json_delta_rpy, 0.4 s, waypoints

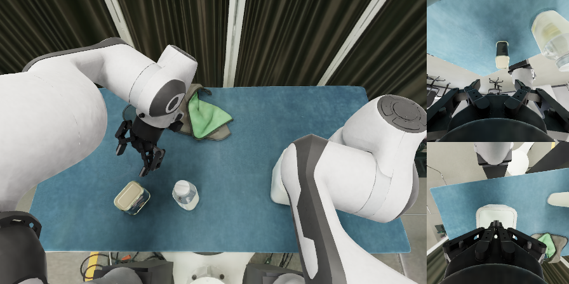R 304 -273 234, -1 1 -100, 13 99 0, 1. L 337 210 207, -54 47 -70, -64 -77 -3, 85. Camera 124 -21 869, 39 1 -92, 3 -100 0

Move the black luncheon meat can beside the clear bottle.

{"right": {"position": {"x": 0.3, "y": -0.1, "z": -0.1}, "grip": 0.00}, "left": {"position": {"x": -8.0, "y": -11.4, "z": 10.3}, "rotation": {"roll": -1.0, "pitch": 0.9, "yaw": 1.0}, "grip": 1.00}}
